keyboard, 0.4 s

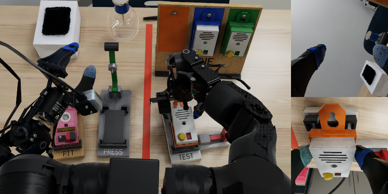R 96 954 385, 3 97 -25, 99 0 13, 60. L -129 701 418, 45 -2 89, 33 93 -15, 71. Camera 1012, 0 91 42, 100 0 0

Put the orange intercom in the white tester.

R> d1 f3 w1 x41
